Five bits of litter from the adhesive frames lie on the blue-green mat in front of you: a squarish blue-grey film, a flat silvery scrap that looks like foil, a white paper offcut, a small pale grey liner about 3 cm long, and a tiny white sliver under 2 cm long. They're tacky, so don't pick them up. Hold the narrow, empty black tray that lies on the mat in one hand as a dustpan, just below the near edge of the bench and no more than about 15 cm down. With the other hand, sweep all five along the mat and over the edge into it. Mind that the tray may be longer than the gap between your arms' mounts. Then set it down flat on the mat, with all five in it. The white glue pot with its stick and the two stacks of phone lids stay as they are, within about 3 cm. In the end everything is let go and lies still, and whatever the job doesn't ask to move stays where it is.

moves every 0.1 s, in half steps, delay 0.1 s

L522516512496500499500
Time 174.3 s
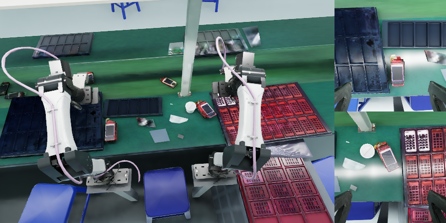C559 R559658370491589545599506509090 L410660365493588546599502510090

L545534521492500500500
L560548528489500500500
L562554532487496498491
L556550535489492500491
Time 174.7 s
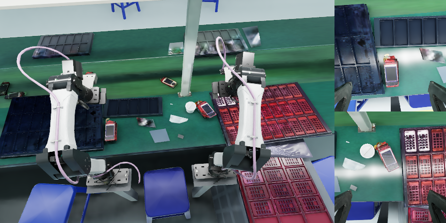C559 R559658370491589545599506509090 L418666367496590542600502506088

L553546535490490501495
L556548535490490501495
L557550533489490500495
L556550532489490500500
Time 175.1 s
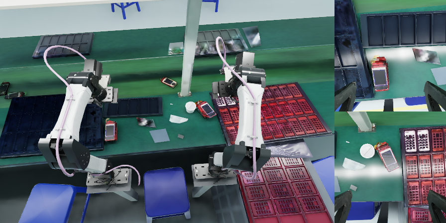C559 R559658370491589545599506509090 L428674373496593536600502506079

L556550532489490500495
L557550531489490500495
L557548531490492501500
L560546534490492501495
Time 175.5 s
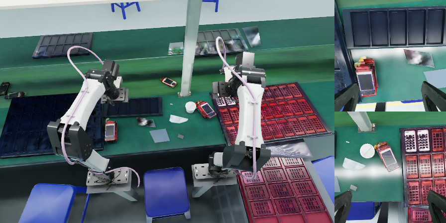C559 R559658370491589545599506509090 L439683377496596529600502506073

L562542538490492501495
L560536539492492500500
L562536538492492500495
L563538534492494500495
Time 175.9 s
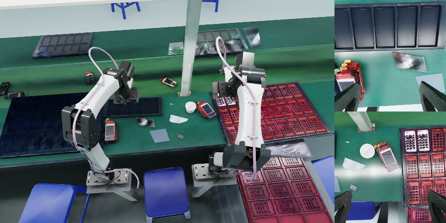C559 R559658370491589545599506509090 L449692383496597522600503507068

L562540532490494501500
L563542531489494500495
L563544531487494501495
L563544528487496501500
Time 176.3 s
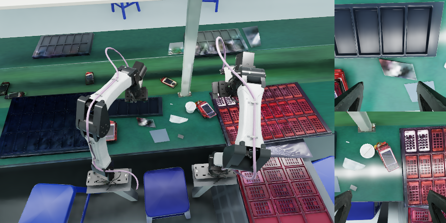C559 R559658370491589545599506509090 L460699389495598517600503507061

L566544525486496500495
L566546519483496500495
L563546517482496498500
L562550512480496500495
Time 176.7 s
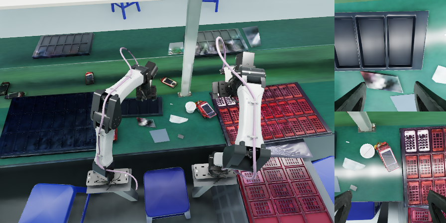C559 R559658370491589545599506509090 L471707396496599514600503507056

L558550508479496501495
L554548504477496502500
L535534494480498503500
L519534485482498504500
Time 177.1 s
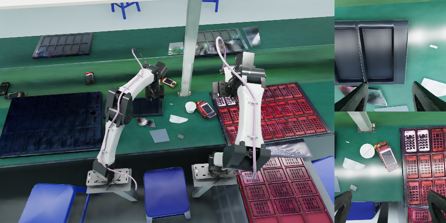C559 R559658370491589545599506509090 L481714402498599510600502508052

L505534482483498505500
L504536487487498504500
L504536490487498504500
L506532489490498504500
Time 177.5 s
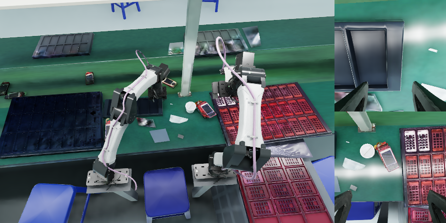C559 R559658370491589545599506509090 L484720403497600506600502508052

L507526493491498503500
L507524490491500503500
L507522493493500501500
L507524493493500501500
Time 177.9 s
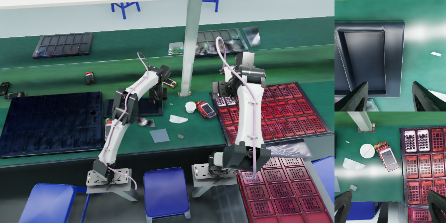C559 R559658370491589545599506509090 L484723403497600504600503508052

L507522493494500503500
L506516492
L504512493
L503508492
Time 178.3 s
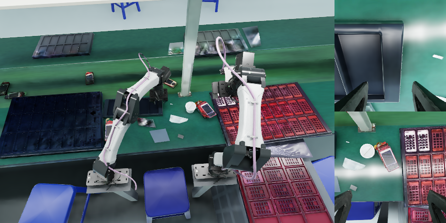C559 R559658370491589545599506509090 L485725404497600504600503508052

L500508492
L502508490494498503500
L500508489494498503500
L499508490494498503500
L497504489494500503500
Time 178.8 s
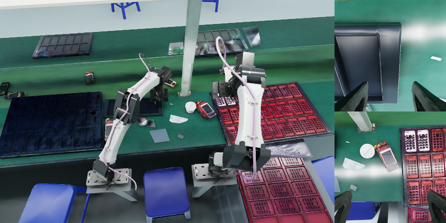C559 R559658370491589545599506509090 L486726404497600504600503509052

L497502491
L497500494
L499498496
hold
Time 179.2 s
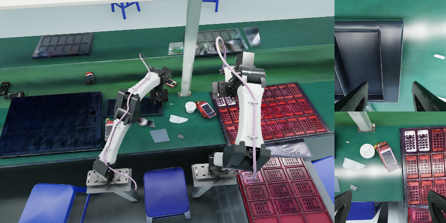C559 R559658370491589545599506509090 L485726403496600502600504509052

hold
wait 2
L501512504
L500526508
L500534508
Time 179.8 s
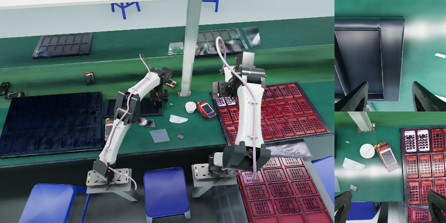C559 R559658370491589545599506509090 L485726402495600501600505509052

L500538508
L498534507
L499530504
L499526504
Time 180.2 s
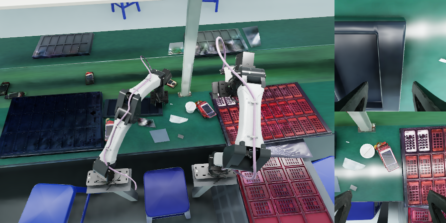C559 R559658370491589545599506509090 L485730403495600501600505509052

L499524504
L499520504501500499460
L497518503500500500460
L496516501500500500468
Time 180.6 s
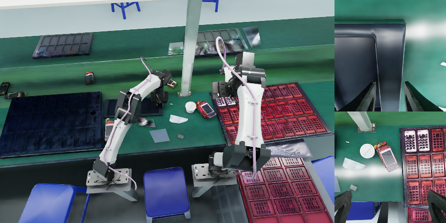C559 R559658370491589545599506509090 L486731403496600502600504509029

L496514501500500500476
L496514501500500500476
L496514501500500500476
L497514500
L496514499
L499504499
L501494499
L506474492500504500490
L509454489500508500490
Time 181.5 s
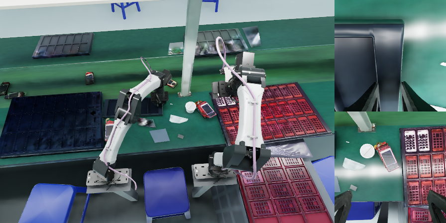C559 R559658370491589545599506509090 L486731403496600502600504509026

L513430479500512500490
L515408472500518500490
L512394466501520501490
L508380465503522500490
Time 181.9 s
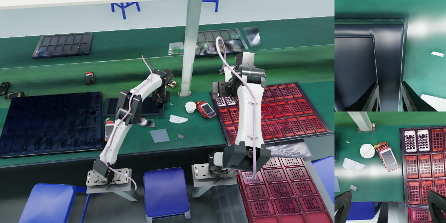C559 R559658370491589545599506509090 L488728401496600500600504504026

L502392476504516499490
L496410487506510497490
L493432493506506500490
L492448494506504500490
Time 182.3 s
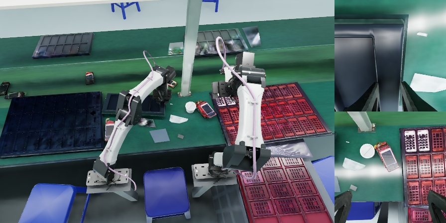C559 R559658370491589545599506509090 L490720398496600500600504498026

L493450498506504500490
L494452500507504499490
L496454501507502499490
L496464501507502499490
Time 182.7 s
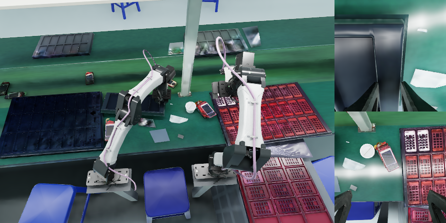C559 R559658370491589545599506509090 L490717397496600499600504496026

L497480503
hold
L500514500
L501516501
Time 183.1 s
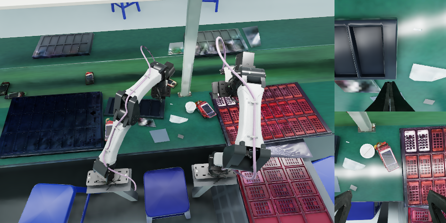C559 R559658370491589545599506509090 L489711397497600503600503496000

L500500500500500500500
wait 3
L500514500499498501540
L500530503497498500540
L500548503497498500536
L500566503497498500511
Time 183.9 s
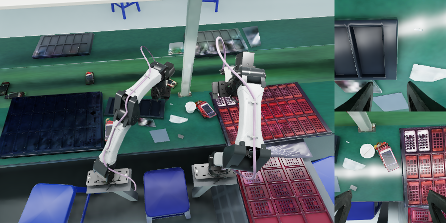C559 R559658370491589545599506509090 L489712397496600503600504496042

L503574506499498499506
L505568511
L510550516504498496500
L510546516504498496500
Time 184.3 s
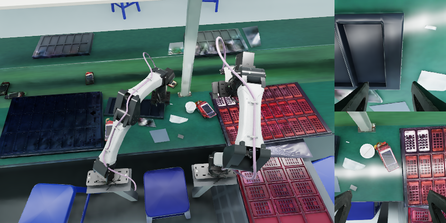C559 R559658370491589545599506509090 L488722396494600500600506496050

L508544514504498496500
L503550509
L501544504
L503538506
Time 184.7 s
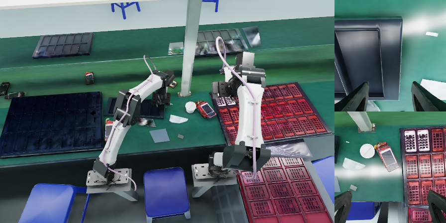C559 R559658370491589545599506509090 L489725397496600502600504496050

L503540506
L500542503
L500544503
L500544500
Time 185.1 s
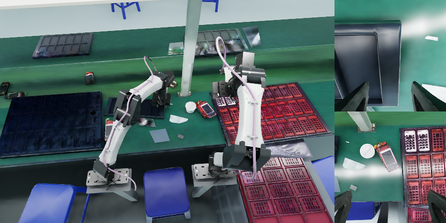C559 R559658370491589545599506509090 L489727398497600503600504496050

L500542500
L497544497
L497542497
L497538497
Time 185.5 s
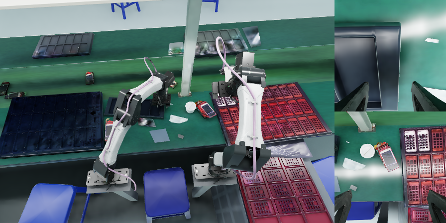C559 R559658370491589545599506509090 L489729398497600504600503496050

L497536497
L497536497
L497536497
L497532494
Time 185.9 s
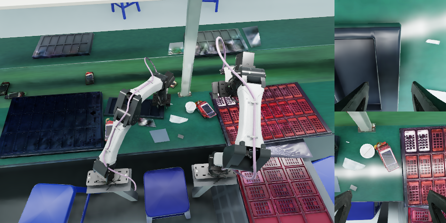C559 R559658370491589545599506509090 L490730398497600504600503496050

L499520496
L501506499
hold
hold
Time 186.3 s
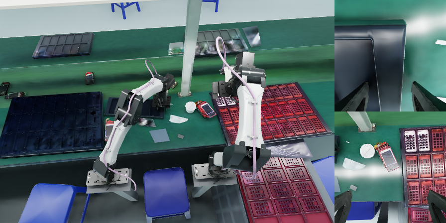C559 R559658370491589545599506509090 L489733398496600502600504496050

L501500501500500500460
L501498501500500500460
L504498501500500497469
L503500500500500497476
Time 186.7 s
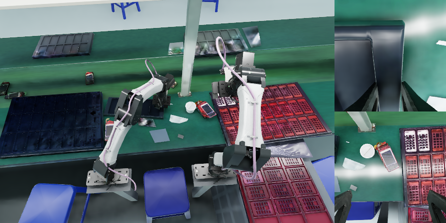C559 R559658370491589545599506509090 L489733398495600502600505496026

L503492500500500497476
L503484500500500500476
L503472500
L503462500
L500456500
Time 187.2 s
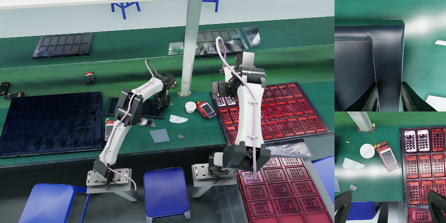C559 R559658370491589545599506509090 L489732398496600502600504496026

L496454499
L493462496
L494468494
L494476494
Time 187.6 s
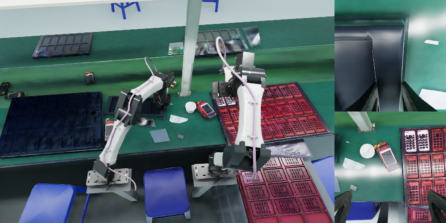C559 R559658370491589545599506509090 L490729399497600502600503496026

L493478496
L494478497
L494478497
L496480499
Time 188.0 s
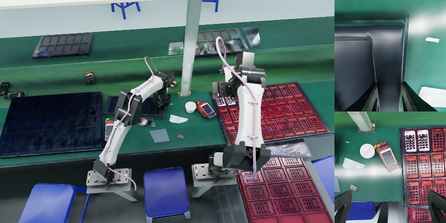C559 R559658370491589545599506509090 L490728398497600502600504496026

L494484500
L496486501
L497490503
L500490503
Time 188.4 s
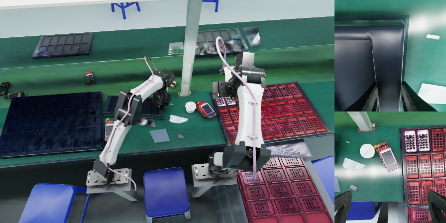C559 R559658370491589545599506509090 L489728397496600501600504496026

L500490503
L499490504
L499492504
L500492503
L501492501
